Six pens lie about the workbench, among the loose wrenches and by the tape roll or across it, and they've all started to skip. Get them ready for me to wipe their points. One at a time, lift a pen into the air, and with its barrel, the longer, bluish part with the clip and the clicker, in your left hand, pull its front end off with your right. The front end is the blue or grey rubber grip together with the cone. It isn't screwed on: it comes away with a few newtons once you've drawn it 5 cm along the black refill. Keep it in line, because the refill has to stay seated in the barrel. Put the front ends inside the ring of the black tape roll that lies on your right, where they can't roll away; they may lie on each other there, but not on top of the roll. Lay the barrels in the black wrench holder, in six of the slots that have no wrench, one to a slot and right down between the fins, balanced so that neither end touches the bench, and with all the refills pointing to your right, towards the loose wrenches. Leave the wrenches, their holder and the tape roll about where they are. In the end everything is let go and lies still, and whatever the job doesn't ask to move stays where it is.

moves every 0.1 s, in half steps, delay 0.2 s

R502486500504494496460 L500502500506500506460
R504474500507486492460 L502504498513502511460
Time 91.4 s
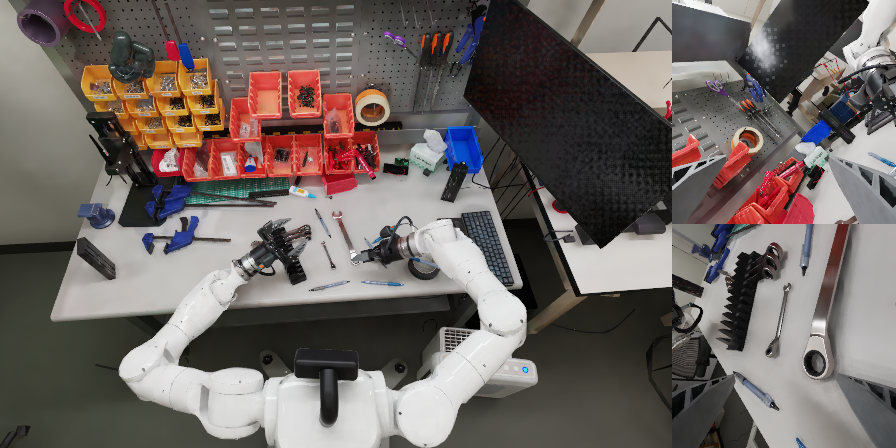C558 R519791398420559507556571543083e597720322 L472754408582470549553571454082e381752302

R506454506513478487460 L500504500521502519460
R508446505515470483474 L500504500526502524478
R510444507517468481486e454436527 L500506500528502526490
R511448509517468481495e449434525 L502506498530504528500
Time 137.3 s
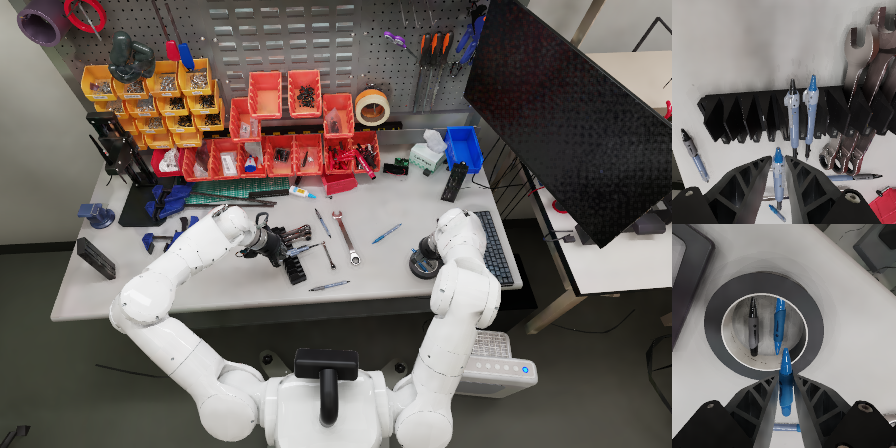C558 R570790402485596522419500442011e562675321 L459787401542589518464498593010e396692322

R518514497 L488510493
R516512497 L488510493
R514510499 L490508495
R516510499 L490508495
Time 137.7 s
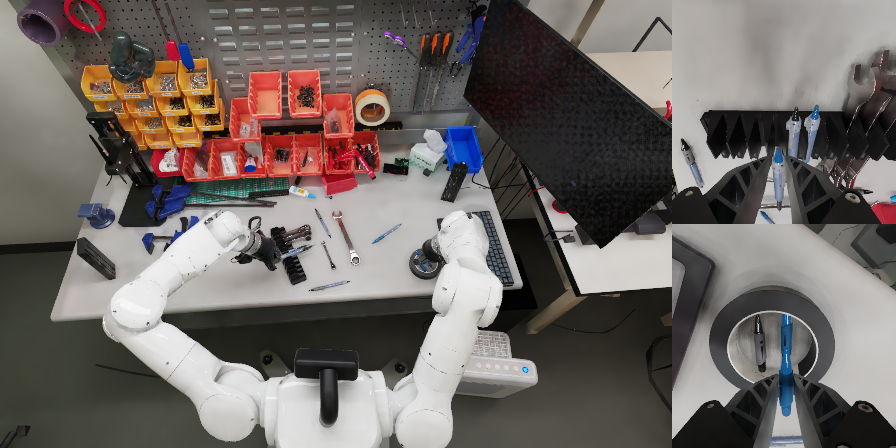C558 R573793401485597522416500445011e563677322 L455789400543588519461499592010e393694319

R516510497 L490508493
R514510497 L490508493
R510506499 L496504494
R508504500 L500502496
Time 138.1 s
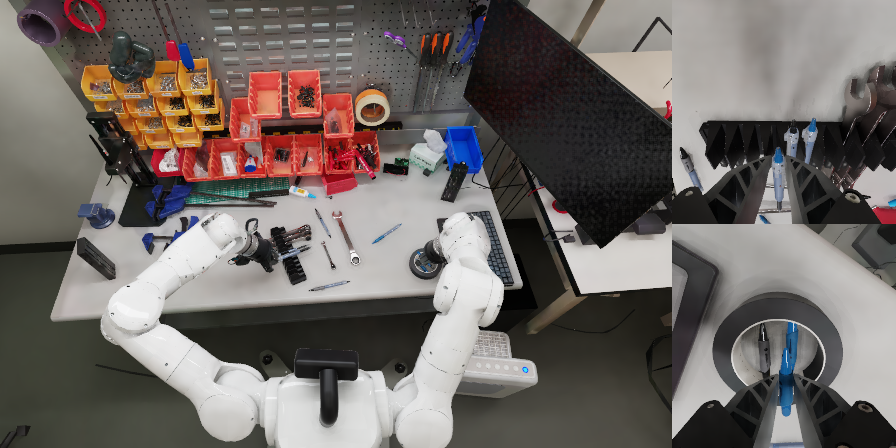C558 R574794401485596522416500445011e564677322 L453790400543588519461499592010e391695319

R508502500
R508502500
R506502500
hold
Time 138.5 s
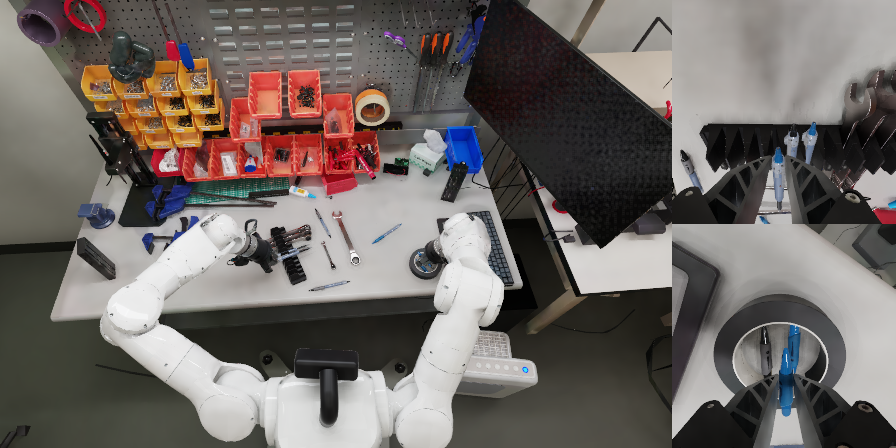C558 R575795401485597522416500445011e564678322 L453790399543588519461499592010e391695318

hold
hold
R504508498 L500508498500498498490
R506516496 L500516496502498494490
R504526494 L500528494
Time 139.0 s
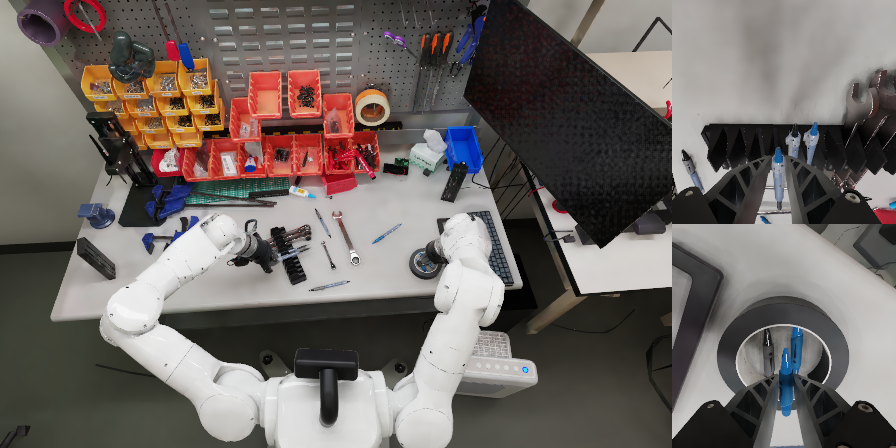C558 R576795401486596522416500445011e565678323 L453791399543588519461500592010e391696318

R498532492 L500534494
R492526493 L502526496
R490518495 L500516498
R492508498500500502514 L500508498500500500514
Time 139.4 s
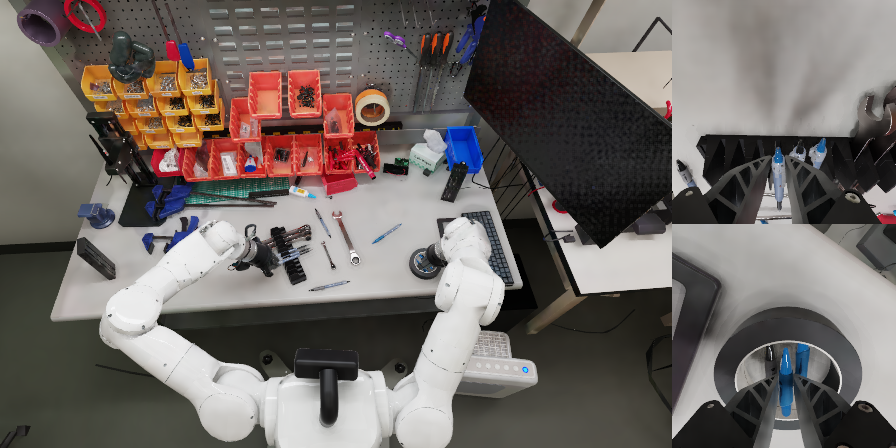C558 R577800400486597522416500446011e566680324 L453796398545587520460500592010e390698318

R494504498498500502506 L500504498500500500505
R494486496 L500492500
R494468496 L498480502
R494454502500506500500 L498458504
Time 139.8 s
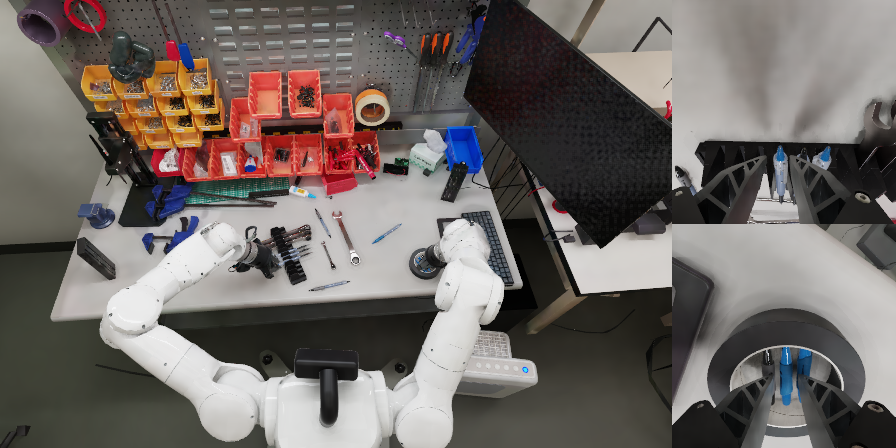C558 R576800400485597521416499446018e565679323 L453796398545587519460500592016e389698318

R494452506500510498500 L497442508
R483470513498522498506 L497440510
R473486518496534500506 L499444510
R459496525494536500500 L500464506
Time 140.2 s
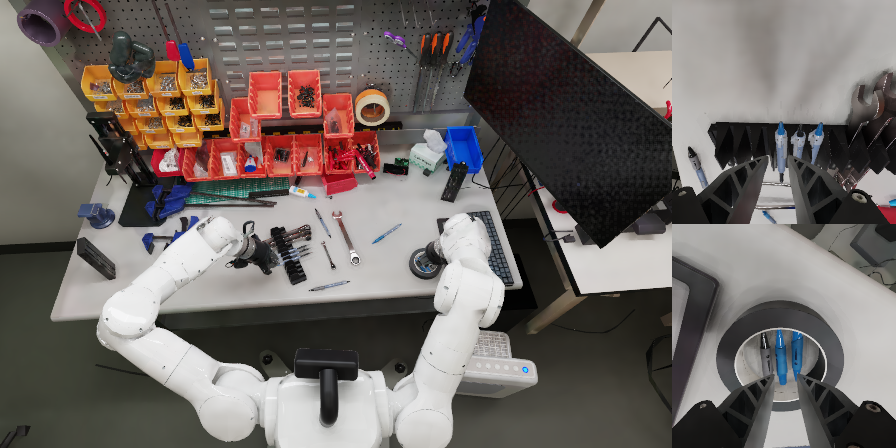C558 R575793401488597522411499454019e563677322 L453787398545587519460501592015e389696316

R454498529494536498500 L500482506
R450500533496536498500 L500494502
R450500531496536498500 L500496502
R450500529496536498500
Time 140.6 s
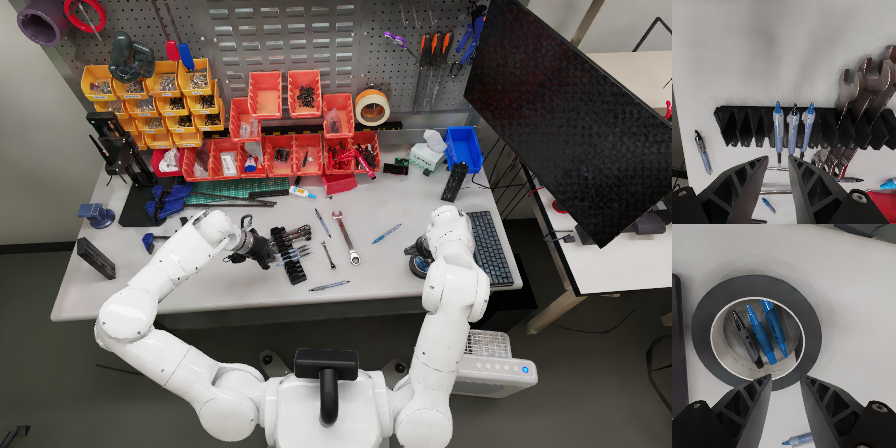C558 R568792406494598521402498482022e555677325 L453782399546587519460500592015e390694315

R450500531498536496500
R450502531498536496500
R452504529498536496500
R456504529498538496500
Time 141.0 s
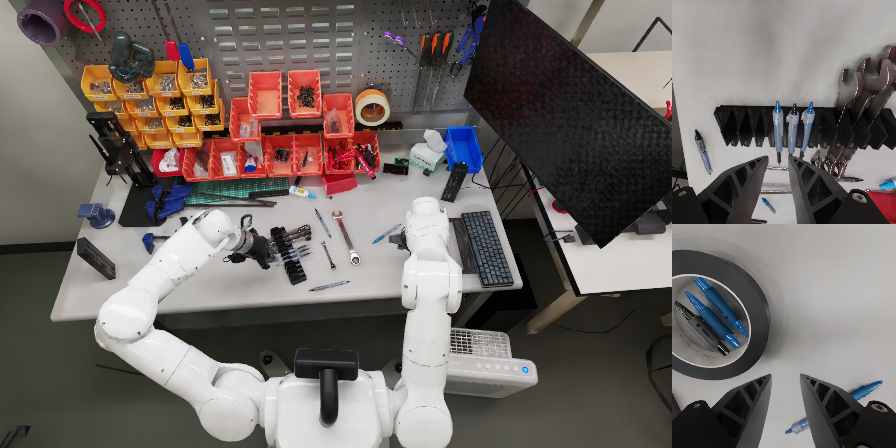C558 R558792412500598520401498511022e544680329 L453782399545587519460500592015e390694315

R454504529498538496500
R456502531500536496500e471530516
R456504529502536496500e491526517
R465504516502520500500
